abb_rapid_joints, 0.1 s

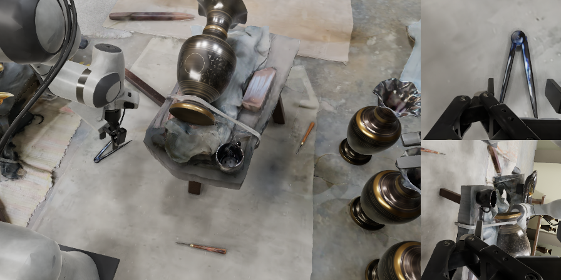R joints -12 -19 -25 -141 38 77 -51, 300 -302 470, -12 90 -42, -9 41 91, 86. L joints 0 36 7 -129 11 146 23, 426 399 45, -33 15 -93, 45 89 -1, 62. Camera 3 -46 899, 51 11 -86, 22 -98 0
T_ROB_R: MoveAbsJ [-11.8,-18.7,-24.8,-141.2,37.6,77.4,-51.1], vmax, fine, tool0;
T_ROB_R: g_MoveTo 85.8;
T_ROB_L: MoveAbsJ [0.3,35.8,7.5,-128.5,10.6,145.5,23.2], vmax, fine, tool0;
T_ROB_L: g_MoveTo 62.5;

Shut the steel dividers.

T_ROB_R: g_MoveTo 84.8;
T_ROB_L: MoveAbsJ [0.5,38.3,7.7,-128.0,11.0,148.5,23.1], vmax, fine, tool0;
T_ROB_L: g_MoveTo 62.7;
